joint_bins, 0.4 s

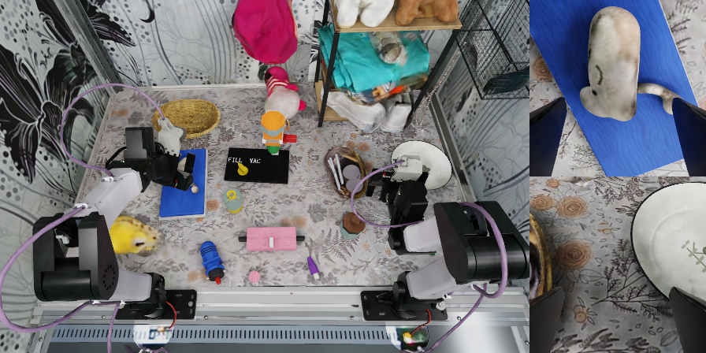R joints 1 89 9 65 8 0, 340 -326 47, 96 -13 -26, -12 -99 4, 90. L joints 1 84 48 -18 14 17, 342 289 75, 60 -21 -77, -34 -94 -2, 90. Camera -117 6 852, 50 3 -86, 1 -100 -3

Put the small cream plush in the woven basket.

128 128 128 128 128 128 255 126 141 126 143 128 126 254
